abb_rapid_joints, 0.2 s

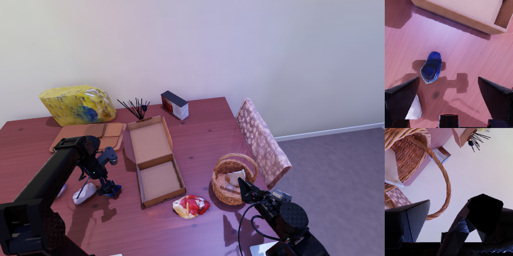R joints 24 14 23 -17 2 51, 212 -212 224, 91 38 -13, -15 63 76, 60. L joints 3 98 82 -77 7 60, 297 306 128, -3 -12 -99, -83 -55 9, 87. Camera -68 -28 801, 69 -3 -72, -7 -100 -3
T_ROB_R: MoveAbsJ [24.3,13.5,22.7,-17.2,2.1,50.6], vmax, fine, tool0;
T_ROB_R: g_MoveTo 60.2;
T_ROB_L: MoveAbsJ [3.0,98.4,81.9,-76.5,7.5,60.3], vmax, fine, tool0;
T_ROB_L: g_MoveTo 87.1;

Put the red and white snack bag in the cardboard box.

T_ROB_R: MoveAbsJ [26.4,13.5,22.2,-15.4,7.4,55.7], vmax, fine, tool0;
T_ROB_L: MoveAbsJ [-2.2,96.3,79.6,-74.9,8.3,57.1], vmax, fine, tool0;
T_ROB_L: g_MoveTo 87.7;
